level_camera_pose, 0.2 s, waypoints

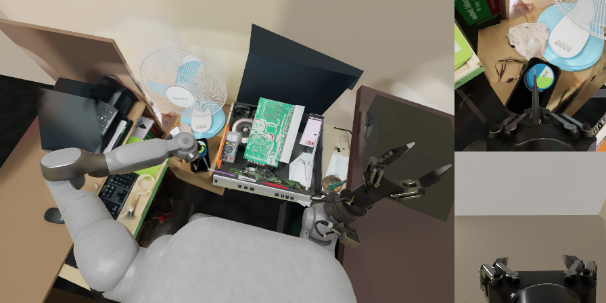R 382 408 151, 42 -84 35, 88 28 -38, 88. L -156 1032 402, 0 96 29, 80 -17 58, 11. Camera 1028, 0 93 37, 100 0 0
R595602288542416535588528462088 L461758350500596529580483558011

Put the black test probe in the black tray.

L461767352499596529580483558000
